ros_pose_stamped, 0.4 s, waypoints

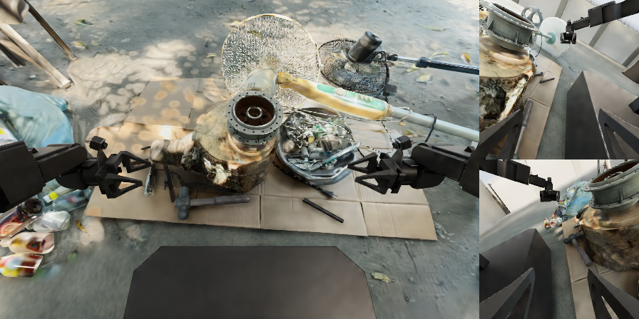R 477 -292 353, 5 99 -10, 89 -9 -44, 58. L 473 289 354, 5 -99 -10, -88 -9 46, 83. Base. Camera 219 23 875, 50 0 -87, 0 -100 0
right_pose: {position: {x: 0.4768, y: -0.2922, z: 0.3528}, orientation: {x: -0.641, y: -0.376, z: -0.367, w: 0.560}}
right_gripper: {position: 0.0579}
left_pose: {position: {x: 0.4731, y: 0.2894, z: 0.3543}, orientation: {x: 0.644, y: -0.367, z: 0.363, w: 0.564}}
left_gripper: {position: 0.0833}
base: {forward: 0.0000, left: 0.0000, turn_left: 0.000}

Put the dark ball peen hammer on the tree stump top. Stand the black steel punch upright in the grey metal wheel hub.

right_pose: {position: {x: 0.4749, y: -0.2931, z: 0.3401}, orientation: {x: -0.642, y: -0.375, z: -0.367, w: 0.559}}
right_gripper: {position: 0.0595}
left_pose: {position: {x: 0.4740, y: 0.2926, z: 0.3454}, orientation: {x: 0.642, y: -0.369, z: 0.366, w: 0.564}}
left_gripper: {position: 0.0835}
